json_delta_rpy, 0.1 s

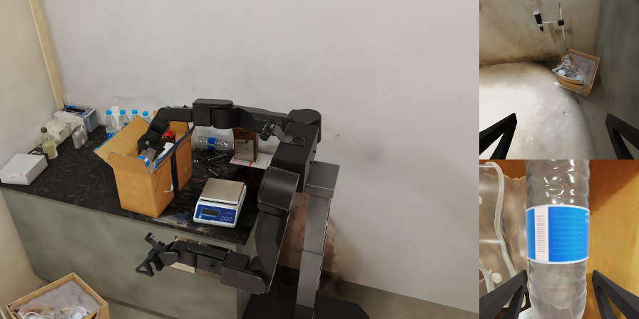R 811 -153 209, 38 26 -89, 92 -1 39, 70. L 614 274 24, 84 11 -52, 3 -99 -16, 99. Base. Camera -103 1257 1301, 26 -78 -56, -95 -32 0

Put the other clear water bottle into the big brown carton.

{"right": {"position": {"x": -4.9, "y": 1.9, "z": 7.8}, "rotation": {"roll": 0.8, "pitch": 0.3, "yaw": 0.2}, "grip": 0.71}, "base": {"forward": 0.0, "left": 0.0, "turn_left": 0.1}}
